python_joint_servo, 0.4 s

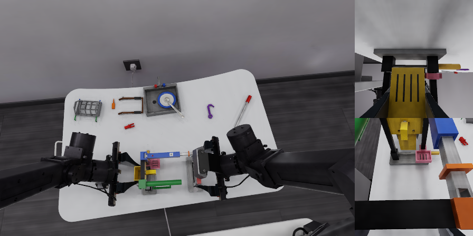R joints 24 102 28 15 -41 -51, 230 -77 65, 6 76 -64, 100 -8 0, 82. L joints -17 108 40 -7 48 -107, 242 93 65, -8 -76 -64, 99 -10 -1, 40. Camera 135 -7 743, 37 -5 -93, -13 -99 0
right.servo_j([0.425, 1.777, 0.497, 0.270, -0.719, -0.891])
right.gripper.move(0.082)
left.servo_j([-0.288, 1.882, 0.699, -0.118, 0.843, -1.859])
left.gripper.move(0.040)

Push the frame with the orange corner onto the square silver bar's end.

right.servo_j([0.455, 1.790, 0.507, 0.300, -0.702, -0.855])
right.gripper.move(0.041)
left.gripper.move(0.000)
